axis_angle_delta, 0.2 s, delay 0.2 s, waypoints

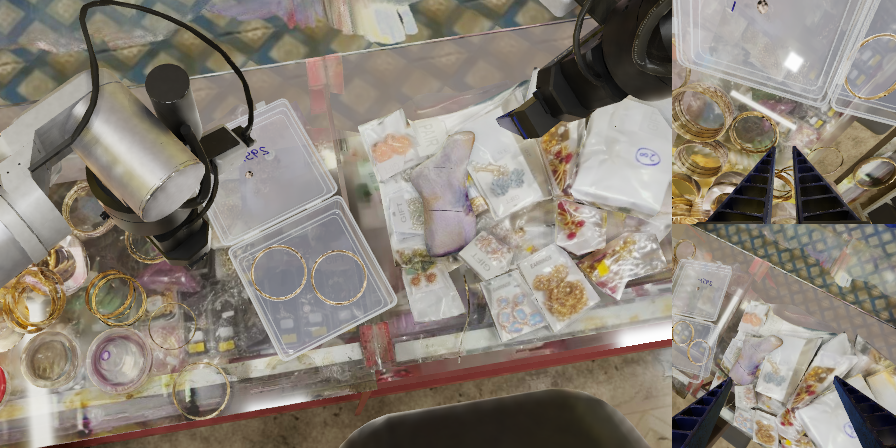R 455 -219 201, 30 32 -90, 51 -85 -13, 103. L 402 181 56, -1 0 -100, -83 -56 0, 19. Camera 134 40 966, 27 -5 -96, -16 -99 0

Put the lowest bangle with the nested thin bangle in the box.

right position: 0.1 0.0 0.1; rotation: -0.54 -0.74 -0.40 0.1
left position: 0.1 0.9 -1.2; rotation: 0.08 -0.92 -0.38 0.5; gripper: 1.9
